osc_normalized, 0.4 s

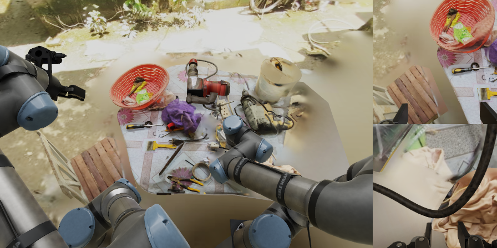R 318 -294 39, -8 -31 -95, -25 -91 32, 35. L 370 366 417, 45 -1 -89, 1 -100 1, 87. Camera -105 -34 973, 57 0 -82, 3 -100 1

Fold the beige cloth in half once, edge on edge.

[0.000, 0.000, -0.023, 0.000, -0.002, -0.014, 0.19, 0.000, 0.000, 0.000, 0.000, 0.000, 0.000, -0.99]
